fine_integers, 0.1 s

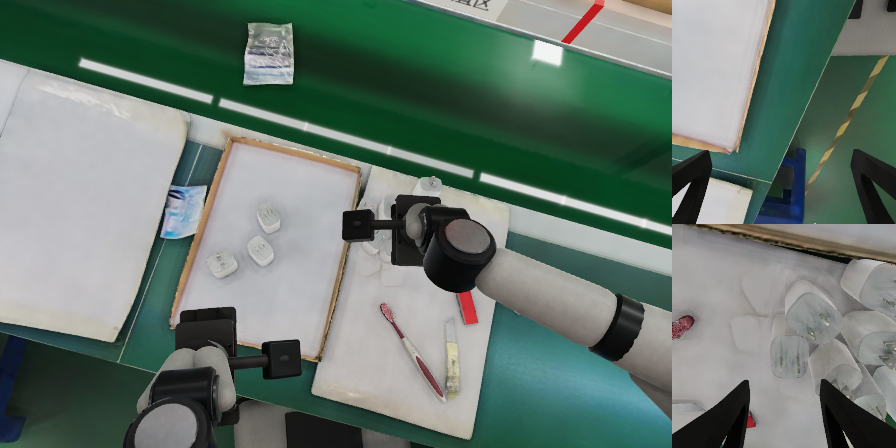R 454 -113 101, 0 0 -100, 99 -13 0, 45. L 302 179 148, 0 0 -100, -100 1 0, 89. Camera 304 88 796, 26 -13 -96, -10 -99 11
45411,-11292,10084,23651,20666,-94,4505,30163,17873,14827,22031,-22363,-28,8903

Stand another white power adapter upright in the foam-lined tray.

45318,-11596,10081,23840,20544,-113,4545,30163,17873,14827,22031,-22363,-28,8903
